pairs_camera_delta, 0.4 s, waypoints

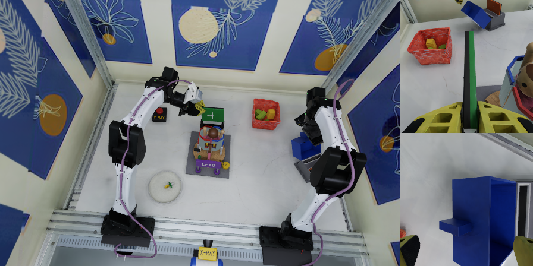R 470 1 950, 33 37 87, 38 79 -48, 80. L 15 -97 908, 89 31 33, -14 88 -45, 10. Camera 946, 2 -52 -85

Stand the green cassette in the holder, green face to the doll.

R: grip=+1 | L: position x=-3 y=+1 z=+8 rotation rx=-0.6 ry=-0.6 rz=-0.1 grip=-10
